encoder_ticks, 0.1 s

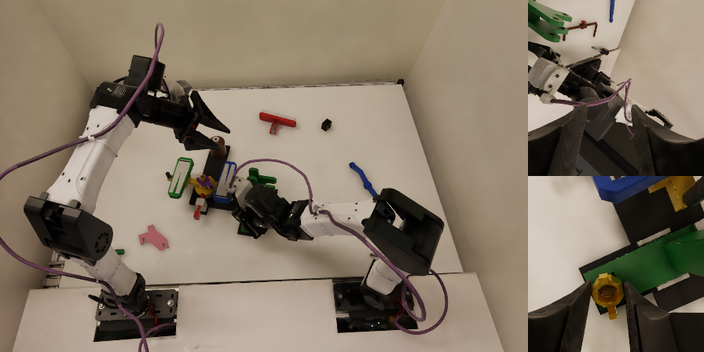R joints 58 92 43 5 3 3, 210 14 49, 42 57 -70, 80 -59 0, 33. L joints -17 97 104 -65 45 -54, 306 67 322, 15 -79 -60, 31 -54 78, 46. Camera -169 -24 945, 51 -1 -86, -4 -100 -1
2704,3093,2532,2100,2084,2081,33,1854,3150,3230,1309,2562,1436,46

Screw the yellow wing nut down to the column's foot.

2770,3118,2566,2026,2269,2293,16,1854,3150,3230,1309,2562,1436,46
